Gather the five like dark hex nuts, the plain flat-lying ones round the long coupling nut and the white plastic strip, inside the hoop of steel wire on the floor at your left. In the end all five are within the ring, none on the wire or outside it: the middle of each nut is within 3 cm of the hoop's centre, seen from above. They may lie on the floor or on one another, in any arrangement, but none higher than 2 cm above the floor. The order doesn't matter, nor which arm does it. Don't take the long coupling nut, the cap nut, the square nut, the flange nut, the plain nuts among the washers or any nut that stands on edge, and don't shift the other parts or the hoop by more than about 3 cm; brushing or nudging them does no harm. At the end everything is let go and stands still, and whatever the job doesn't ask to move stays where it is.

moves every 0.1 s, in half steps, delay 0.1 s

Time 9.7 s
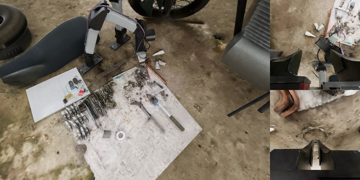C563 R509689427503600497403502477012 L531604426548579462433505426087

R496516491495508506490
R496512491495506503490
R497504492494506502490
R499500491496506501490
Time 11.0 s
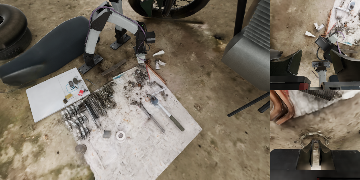C563 R508692426501600495402500480012 L531604426548579462433505426087

R496496501
R496496501
R496496501
R496496501
R496496501
R496496501
R497496500
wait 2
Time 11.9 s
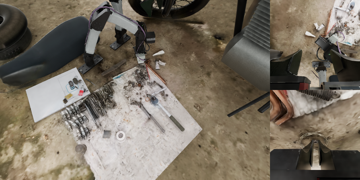C563 R508692425500600494402499480012 L531604426548579462433505426087

hold
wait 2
R501498502500500500514
R503498500500500500513
R507482503501500494511
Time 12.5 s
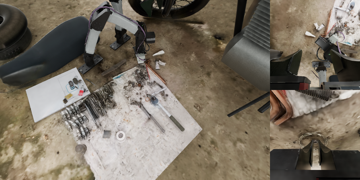C563 R507692425500600494402498480024 L531604426548579462433505426087

R512466504502500489500
R517446503503500483500
R521430502504500478500
R528430488504506478500
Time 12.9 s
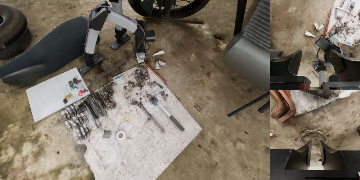C563 R509687426505600495402504480024 L531604426548579462433505426087

R534438471503510480500
R546458433502522486500
R559470397501532492500
R567478362500542493500
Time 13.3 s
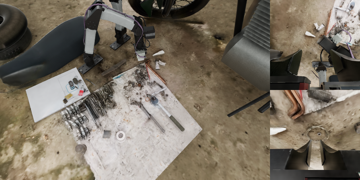C563 R513680418511599495401511489024 L531604426548579462433505426087

R564492345500544497500
R546512336501546504500
R532520330502546506500
R515518328502548506500
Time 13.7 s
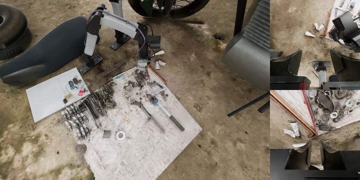C563 R521677391512599492402513514024 L531604426548579462433505426087

R506516324502548503500
R488522323503548505500
R473530323505548507500
R452536331505548507500
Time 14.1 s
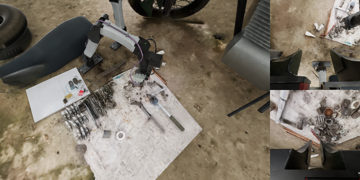C563 R520678361508599490409512540024 L531604426548579462433505426087

R438538336505548507500
R425538352505546507500
R422536362506544505500
R425538387506538505500
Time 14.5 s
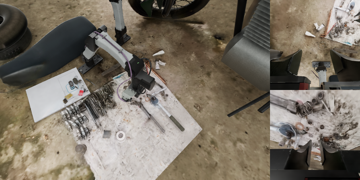C563 R507681336503599490422508562024 L531604426548579462433505426087

R430536405505532504500
R448534434505524504500
R463532450505518504500
R481532469504512502500
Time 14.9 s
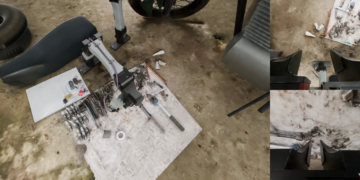C563 R496683323500600492432506573024 L531604426548579462433505426087

R491530480504508502500
R498524487503506500500
R501524487
R502524489
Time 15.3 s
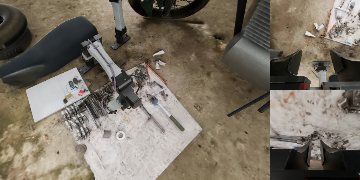C563 R495684322499600493433505574024 L531604426548579462433505426087

R502524489
R502524489
R501524487
R502520489
R505508489
R507498493
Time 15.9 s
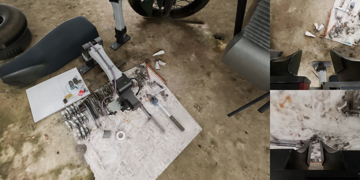C563 R494688322497600495435502576024 L531604426548579462433505426087

R508494494
R505496497
R506498498
R505498497
R505498497
R505498497
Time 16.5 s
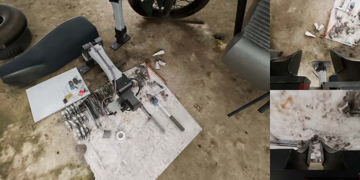C563 R494687321498600494435503576024 L531604426548579462433505426087

R503498498
R503498498
hold
hold
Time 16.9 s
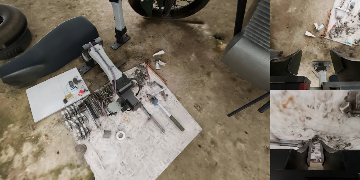C563 R495687321498600493435504576024 L531604426548579462433505426087

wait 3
R500506500
R500512500501498502500
R499520498502498503500
R497526502505498507500
R495530503506498505500
R493530507506498505500
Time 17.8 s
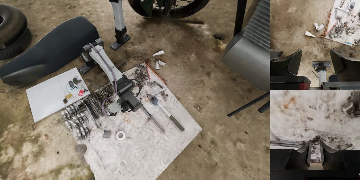C563 R495689320498600494435503576024 L531604426548579462433505426087

R493522507506498505500
R493518507505498504500
R495516506505498504500
R495514506505498504500
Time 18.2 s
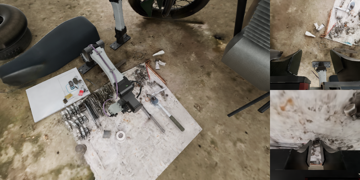C563 R495691320497600495435502576024 L531604426548579462433505426087

R495512506
R493512507
R491512509
R491510509
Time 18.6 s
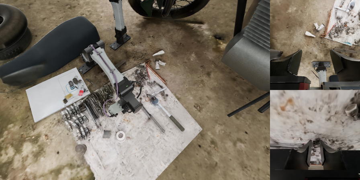C563 R495691320497600495435502576024 L531604426548579462433505426087

R493510507
R493510507
R493510507
R493510507
R493508507
R493508507
R493508507
R493508507
R493508507
R493508507
R493508507
R493508507
R496496505500500503500
R497484502497500500500
R498476501
R498468501495500496500
R498468501495500496500
R496470501
R494470502
R492472503496500498500
R492478503
R491482504497500500500
R491490504498500501500
R489496505501500502500
R489502508502500503500
R489506508
R489508508
R487510509503500505500
R487508509
R487508509
R487508509
R489508508
R487508509
R487508509
R489508508
R489508508
R489508508
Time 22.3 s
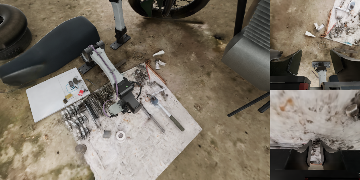C563 R495691320498600496435502576024 L531604426548579462433505426087

R489508508
R489508508
R489508508
R489508508
R490500507501500504500
R492490506500500503500
R490486507
R490482507498500501500
R489480508
R487480509
R492482506
R497480500
R506474488492500496500
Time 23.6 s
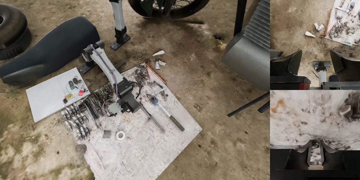C563 R493692322496600498434499575024 L531604426548579462433505426087

R508474484492500496500
R508474484492500496500
R508474484492500496500
R508474484492500496500
R508474484492500496500
R510474486492500496500
R512474482491502494500
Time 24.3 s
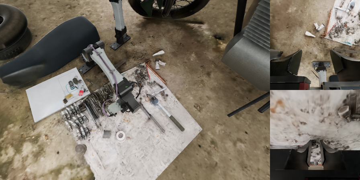C563 R493692323494600499434497575024 L531604426548579462433505426087

R513478484491502494500
R512482486493502493500
R510486490494502495500
R509486491494502495500
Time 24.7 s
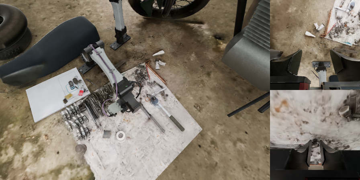C563 R493691322495600497434499575024 L531604426548579462433505426087

R509486491494500495500
R509486491494500495500
R509486491494500495500
R509488491494500495500
R507488493495500496500
R505488497
R502494499
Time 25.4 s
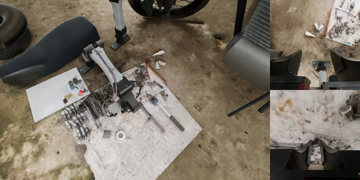C563 R494690321497600495434501575024 L531604426548579462433505426087

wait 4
R498504504
R496506505501500502500
R496512508504502502500
R494516509505502504500
R494520509505500504500
R493522510506500505500
R493524510506502505500
R493526510506502505500
R493526510506502505500
R493526510506502505500
R493526510506500505500
R493526510506500505500
R493524510506500505500
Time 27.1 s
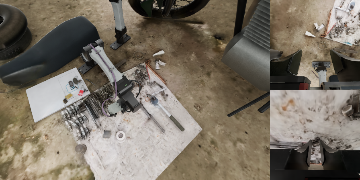C563 R494689320497600494434502575024 L531604426548579462433505426087

R493522507506500505500
R495520506505502504500
R495520506505500504500
R496514505
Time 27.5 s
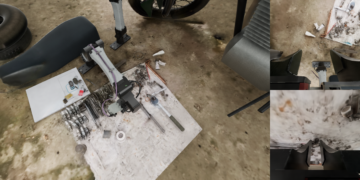C563 R494691321496600496434500575024 L531604426548579462433505426087

R498508504
hold
hold
hold
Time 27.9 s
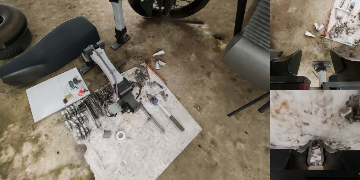C563 R493692321495600497434499575024 L531604426548579462433505426087

R500500500500500500476
R500500500500500500476
R500500500500500500488
R500498500500500500489
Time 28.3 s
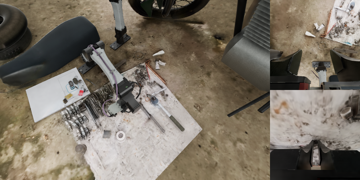C563 R493692321495600497434499575012 L531604426548579462433505426087

R503482498498500497489
R505466494494500495490
R509440491489500491490
R511416488484500487490
R519392492479498481490
R523370498475496478490
R541378534478486479490
R560400571482478481490
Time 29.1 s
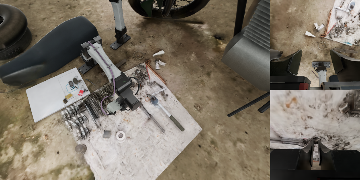C563 R495681321502599489434509574012 L531604426548579462433505426087

R576436622488466486490
R588456649489458488490
R581462660491454487490
R574458661491454484490
